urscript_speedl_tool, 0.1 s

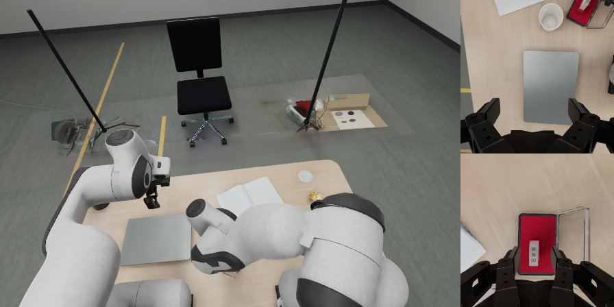R -41 978 295, 25 97 -8, -33 0 -95, 41. L -281 752 420, 2 100 5, 10 5 -99, 85. Camera 1082, -2 78 63, 100 2 0

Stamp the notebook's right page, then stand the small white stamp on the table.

speedl(in_tool([0.005, 0.000, 0.005, 0.00, 0.00, 0.00]), a=5) # right
rq_move(132) # right
speedl(in_tool([0.000, 0.000, 0.000, 0.00, 0.00, 0.00]), a=5) # left
rq_move(0) # left
